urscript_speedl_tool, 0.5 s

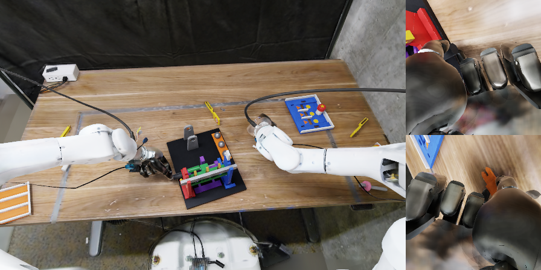R 238 861 555, 48 87 11, 24 -1 -97, 20, tips -16 -151 237, -16 -179 239, 3 -143 142, 23 -147 143, 40 -148 124. L -109 839 377, 52 67 -52, -30 72 63, 15, tips -40 154 229, -41 179 230, -19 151 138, 1 153 133, 18 163 120. Camera 875, 0 83 55, 100 0 0

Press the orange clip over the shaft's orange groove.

speedl(in_tool([-0.007, 0.022, -0.110, -0.02, -0.51, -0.01]), a=5) # right
rq_move(255) # right
set_thumb([0.000, 0.000, 0.000]) # right
set_index([0.000, 0.000, 0.000]) # right
set_middle([0.000, 0.000, 0.000]) # right
set_ring([0.000, 0.000, 0.000]) # right
set_little([0.000, 0.000, 0.000]) # right
speedl(in_tool([-0.002, 0.003, -0.005, 0.00, 0.00, 0.00]), a=5) # left
rq_move(255) # left
set_thumb([0.000, 0.000, 0.000]) # left
set_index([0.000, 0.000, 0.000]) # left
set_middle([0.000, 0.000, 0.000]) # left
set_ring([0.000, 0.000, 0.000]) # left
set_little([0.000, 0.000, 0.000]) # left
